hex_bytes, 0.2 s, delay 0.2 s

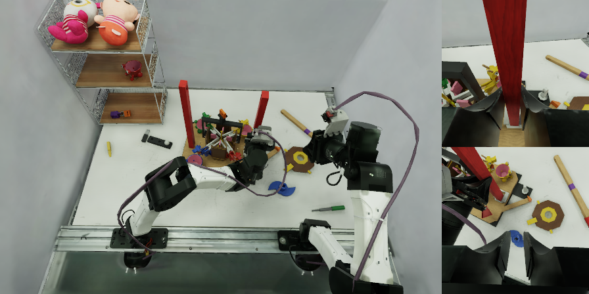R 302 658 390, -30 56 77, 95 8 30, 20. L 151 764 511, 12 0 99, 99 0 -12, 22. Camera 953, 2 86 51, 100 -3 0

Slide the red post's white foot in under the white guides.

800800800800800800C5D7FE8017FA800800800FFF
